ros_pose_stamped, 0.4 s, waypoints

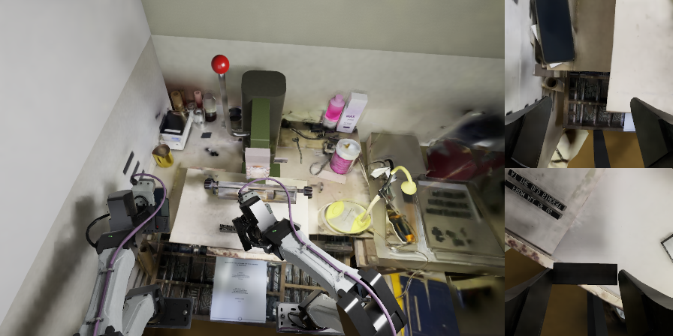R 226 -57 81, 47 25 -85, 49 -87 2, 70. L 253 268 114, 70 0 -71, 0 -100 1, 87. Camera -83 -37 947, 54 0 -84, 4 -100 2
right_pose: {position: {x: 0.2261, y: -0.0567, z: 0.0808}, orientation: {x: -0.929, y: -0.244, z: -0.271, w: 0.062}}
right_gripper: {position: 0.0695}
left_pose: {position: {x: 0.2533, y: 0.2676, z: 0.1140}, orientation: {x: 0.925, y: 0.001, z: 0.380, w: 0.003}}
left_gripper: {position: 0.0866}

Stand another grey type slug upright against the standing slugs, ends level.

right_pose: {position: {x: 0.2228, y: -0.0413, z: 0.1047}, orientation: {x: -0.818, y: -0.553, z: -0.136, w: 0.083}}
right_gripper: {position: 0.0592}
left_pose: {position: {x: 0.2530, y: 0.2677, z: 0.1137}, orientation: {x: 0.925, y: -0.003, z: 0.379, w: 0.004}}
left_gripper: {position: 0.0868}
